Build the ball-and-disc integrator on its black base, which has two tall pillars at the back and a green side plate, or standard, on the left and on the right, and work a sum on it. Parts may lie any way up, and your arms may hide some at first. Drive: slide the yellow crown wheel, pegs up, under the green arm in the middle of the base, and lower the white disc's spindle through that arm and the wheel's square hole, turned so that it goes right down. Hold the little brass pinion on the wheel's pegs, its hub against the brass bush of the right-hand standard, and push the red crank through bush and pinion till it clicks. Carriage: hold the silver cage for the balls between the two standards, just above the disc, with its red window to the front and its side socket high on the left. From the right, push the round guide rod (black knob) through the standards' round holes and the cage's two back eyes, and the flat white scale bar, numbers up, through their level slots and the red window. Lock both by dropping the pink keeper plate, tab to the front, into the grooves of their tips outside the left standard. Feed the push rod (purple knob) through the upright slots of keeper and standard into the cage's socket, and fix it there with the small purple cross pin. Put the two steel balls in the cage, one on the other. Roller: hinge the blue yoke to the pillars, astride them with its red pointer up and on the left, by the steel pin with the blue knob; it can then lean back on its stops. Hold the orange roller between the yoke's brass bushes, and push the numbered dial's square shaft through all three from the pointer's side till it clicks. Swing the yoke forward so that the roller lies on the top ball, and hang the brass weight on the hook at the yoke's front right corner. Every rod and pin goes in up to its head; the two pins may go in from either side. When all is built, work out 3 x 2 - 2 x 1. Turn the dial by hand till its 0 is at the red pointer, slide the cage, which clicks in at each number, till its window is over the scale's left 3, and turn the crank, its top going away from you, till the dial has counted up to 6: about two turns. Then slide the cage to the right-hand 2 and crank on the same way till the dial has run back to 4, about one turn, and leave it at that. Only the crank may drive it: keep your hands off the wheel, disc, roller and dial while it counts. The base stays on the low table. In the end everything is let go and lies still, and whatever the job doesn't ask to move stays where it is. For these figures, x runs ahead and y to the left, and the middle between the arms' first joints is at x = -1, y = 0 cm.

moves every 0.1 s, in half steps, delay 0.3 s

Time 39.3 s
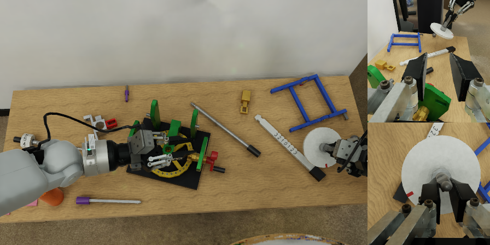C566 R594717332471581550535460585016e654612225 L509694325597516518519497402029e390621264

R387444470546488508490 L510470492499494488500e493512484
R389448471546488508490 L506482494498496492500e495510486
R389444475548490508490 L502488498
R393446475546490510490 L502492500
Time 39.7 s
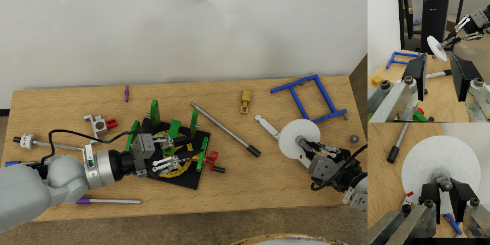C566 R572703330464554576533431564016e651628208 L513684322597502525525490404029e388623260

R397448477544490510490 L500494502
R407450481542492508490 L500496502
R425462484534494506490 L502496502
R438468489528494505490
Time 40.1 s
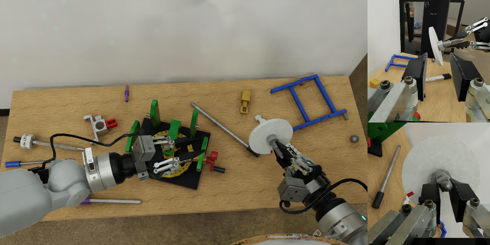C566 R551690325456522587532414539016e646640203 L513683321597501526526490404029e388624259

R460478494520496505490e471544489
R474486495512498503490e477530489
R488492497506500500490
R494494500
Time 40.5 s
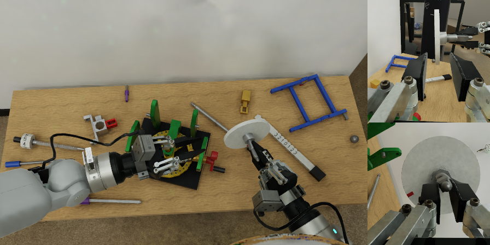C566 R539684323452504588534408522016e640653200 L513683321597500526526490404029e388624259

R498494500
R498496500
R498496500
R496496500
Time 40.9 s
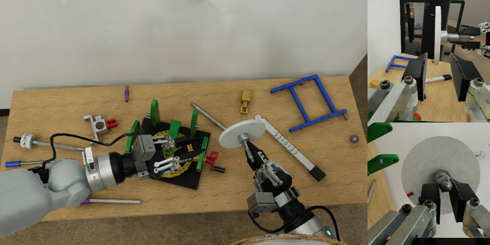C566 R537683323452500587534408519016e637656199 L513683321597500526526490404029e388624259

R496496500
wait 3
L520500505
L538502510500504500500
L532502504
L524504509
L523506511
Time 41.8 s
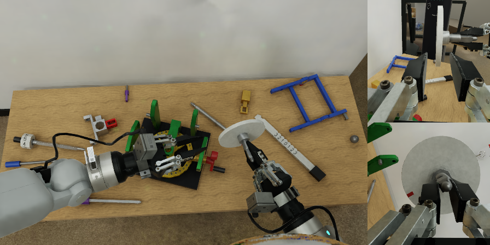C566 R537683323452500588534408519016e637656199 L515683322597500526526489404029e388624260

L524502505
L518504505
L516506507
L516504505
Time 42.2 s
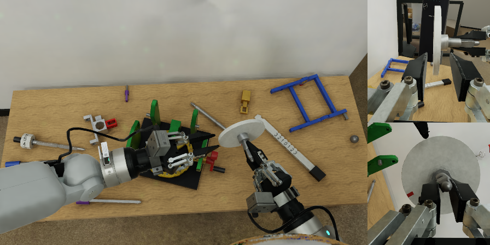C566 R537683323452500587534408519016e637656199 L522683324597499524524489404029e392626265

L508502504
L508504502
L512504505
L516504505
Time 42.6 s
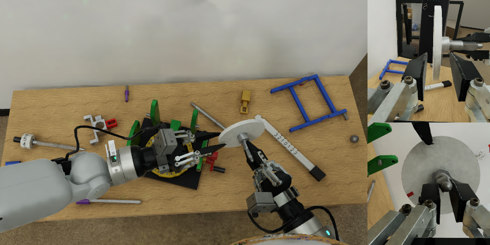C566 R537683323452500587534408519016e637656199 L524683324597499524524489404029e393627267

L514502505
L506504502502500500471
L500504502502500500471
L498504502500500502483
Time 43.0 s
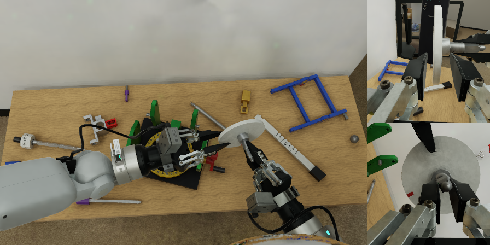C566 R537683323452500587534408519016e637656199 L527683325597499524524489404029e394627268

L500502498500502502493
L500504498500502502493
L500502500500500500493
hold
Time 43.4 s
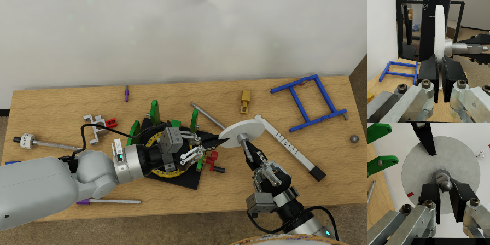C566 R536683323452500587534408519016e637656199 L527683325597499525524490404008e395628269

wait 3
R500500500500500500514
R500500498500500500512
R513500475500500500509
R526502451
R529504445
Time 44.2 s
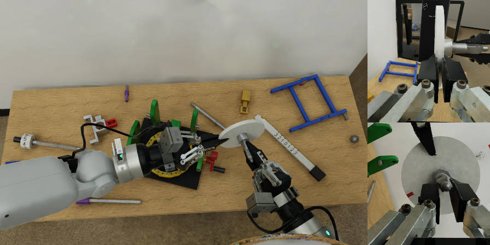C566 R537682323452500588534408519024e638654198 L527683325597500524524490403008e395628269

R525506449
R516508463
R509508476
R505504488
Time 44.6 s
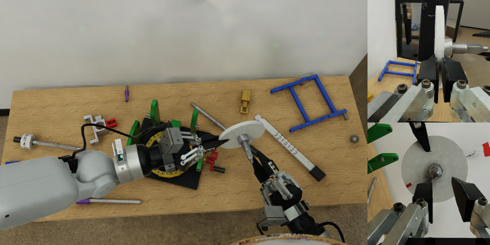C566 R542682314452499588534408518026e641647196 L527683325597500524524490403008e395628269

R500504494
R498504496
R500504498
R500504498
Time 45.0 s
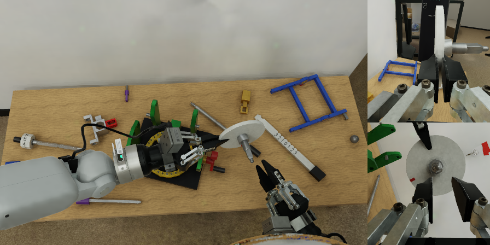C566 R543682311452499588534408518026e643642195 L527683325597500524524490403008e394627268

R498504498
R500504498
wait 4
L482500499517496511493
L464498500537490520493
L454496502543488522493
L458502498543490522493
L458510498543490524493
L456514500541490524493
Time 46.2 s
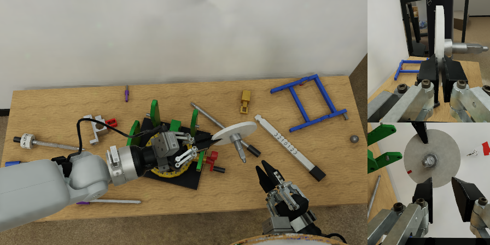C566 R543682311452500587534408519026e643642195 L521684326595505531530515406008e391625264

L456516498541488522493
L456522498541488522493
L458524498541490522493e493490488
L456526502543488522493e498486498
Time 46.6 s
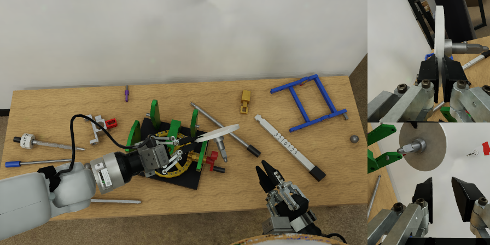C566 R543682311452500587534408519026e643642195 L512688326591511541530550419008e387622257

L456532500543488524493
L456538500541488524493
L452544502541488524493
L452548500541488526493e513504525
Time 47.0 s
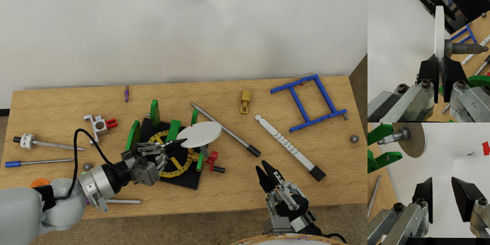C566 R543682311452500587534408519026e643642195 L504692327586511550527575439008e385622255

L450552502541488526493e520504539
L458554498543492526493
L458558502541490524493
L458568502537490524493
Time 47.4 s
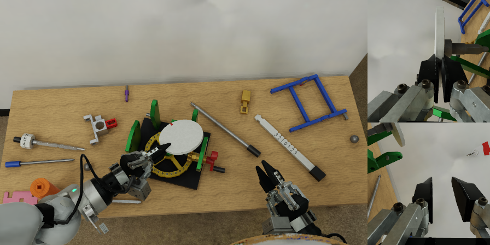C566 R543682311452500587534408519026e643642195 L493701327578507562514595472008e386626256

L475554511523494515493e538528550
L491538522512498507493e543514558
L505520518506502504493
L501512512
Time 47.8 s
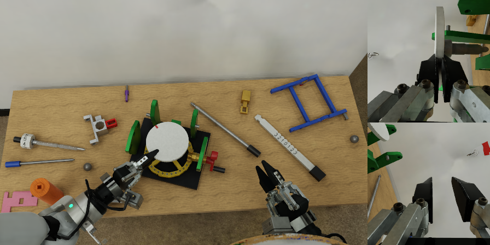C566 R543682311452500587534408519026e643642195 L486711328573502568502600495008e390631260

L500506504
Le509498514
Le509496514
hold
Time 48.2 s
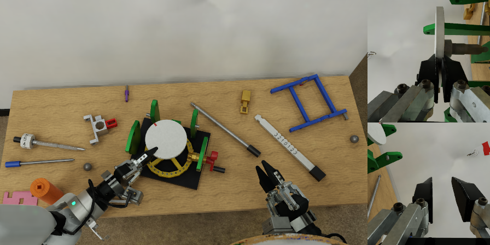C566 R543682311452500587534408519026e643642195 L486715332573501568499600499008e395633267

hold
hold
hold
L502504500502498500493
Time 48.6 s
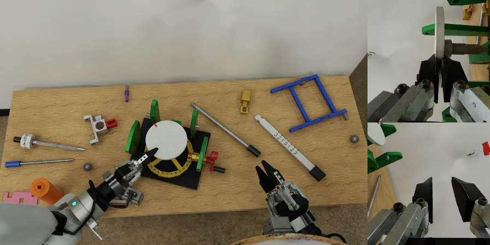C566 R543682311452500587534408519026e643642195 L486716331573501568499600499008e396633269

L502510500
L504512498502498500493
L502512500e517508517
L502514500e519506521
L502514496
L498512500
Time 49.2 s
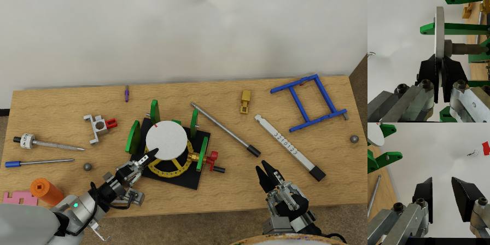C566 R543682311452500587534408519026e643642195 L486717331572500569499600501008e398635269

L498516498
L500514498
L500512500
L500512500e515508513
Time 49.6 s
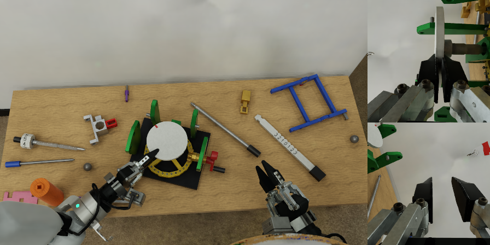C566 R543682311452500587534408519026e643642195 L486719332572500569499600501008e400636272

L500512500e515506515
L502516500
L500514500
L500514500
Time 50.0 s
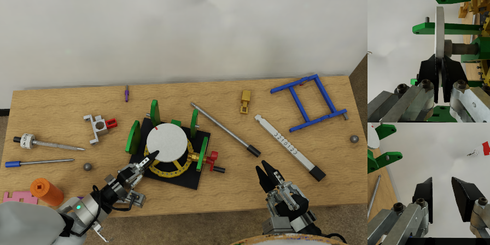C566 R543682311452500587534408519026e643642195 L487722331572500569499600501008e402638273

L500512500
L500512500
L500512500
L500512500
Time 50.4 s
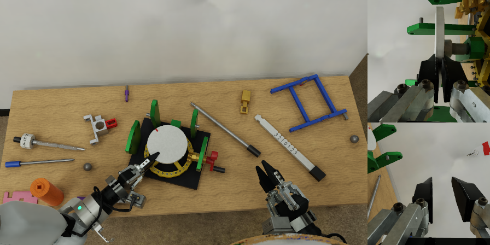C566 R543682311452500587534408519026e643642195 L486725331572500569499600501008e404640274

L500514500
L500512500
L500512500
L500514500e514510509
